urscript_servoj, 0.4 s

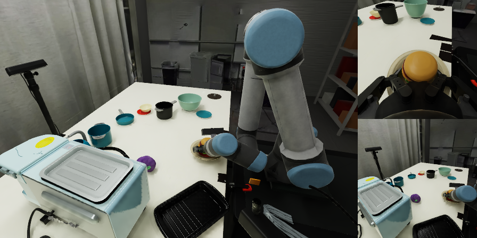R joints -181 -62 156 -204 -132 61, 332 -39 28, 25 -68 -69, -94 -34 0, 85. Camera 298 660 608, 21 -83 -51, -97 -24 0
servoj([-3.1613, -1.0884, 2.7146, -3.5564, -2.3063, 1.0667])
rq_move(1)

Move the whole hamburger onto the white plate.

servoj([-3.1014, -1.1875, 2.7110, -3.3987, -2.3256, 1.1444])
rq_move(0)
